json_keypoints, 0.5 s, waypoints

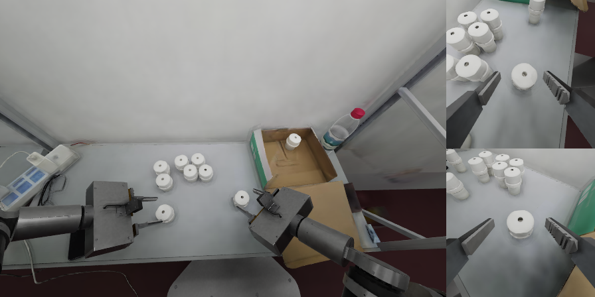R 395 -22 88, 56 52 -65, 67 -74 -2, 66. L 374 244 91, 23 -63 -74, -94 -34 0, 59. Camera 260 78 584, 54 -5 -84, -4 -100 4
{"right": {"points": [328.5, -83.8, 166.2, 366.1, 10.4, 88.8, 424.1, -53.8, 87.2]}, "left": {"points": [346.8, 319.4, 180.2, 336.7, 230.6, 90.9, 411.3, 257.5, 90.8]}}

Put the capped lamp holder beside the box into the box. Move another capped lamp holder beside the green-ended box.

{"right": {"points": [335.9, -69.8, 136.1, 376.1, 22.3, 58.5, 431.4, -39.7, 58.0]}, "left": {"points": [347.9, 308.0, 150.9, 338.8, 219.9, 61.3, 410.7, 246.5, 60.7]}}
